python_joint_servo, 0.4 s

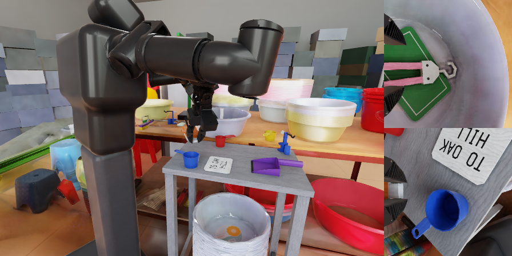R joints -45 -79 44 -149 85 -68 15, 267 -183 95, 23 36 -90, -86 50 -1, 24. L joints -76 18 -69 -69 81 61 24, 643 11 91, 54 -25 -80, -56 -82 -12, 61. Camera -275 -706 360, 68 68 -28, 71 -71 0
right.servo_j([-0.790, -1.386, 0.770, -2.595, 1.490, -1.192, 0.259])
right.gripper.move(0.024)
left.servo_j([-1.332, 0.310, -1.209, -1.212, 1.405, 1.064, 0.427])
left.gripper.move(0.061)

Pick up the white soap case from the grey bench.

right.servo_j([-0.765, -1.542, 0.734, -2.684, 1.662, -1.053, 0.016])
right.gripper.move(0.000)
left.servo_j([-1.329, 0.395, -1.279, -1.351, 1.358, 0.969, 0.408])
left.gripper.move(0.054)
